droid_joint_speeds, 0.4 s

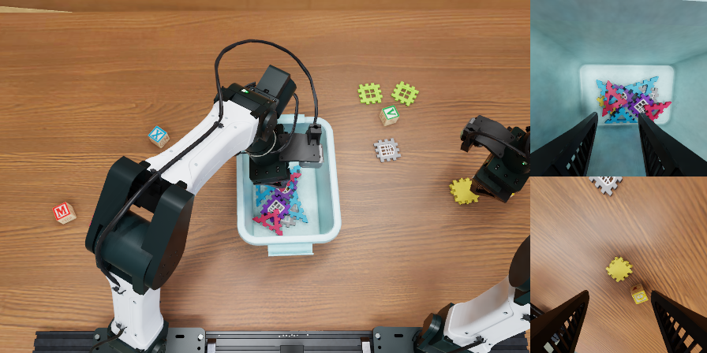R joints -25 103 76 -63 -8 -77, 305 -374 105, 6 10 -99, 77 -63 -2, 77. L joints -29 115 85 -54 15 58, 319 13 82, -5 -29 -96, -100 -2 6, 51. Camera 13 33 896, 34 1 -94, 0 -100 -1

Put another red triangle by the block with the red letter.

[0.00, 0.00, 0.00, 0.00, 0.00, 0.00, 0.21, 0.01, 0.02, -0.06, 0.08, 0.02, 0.02, 0.49]
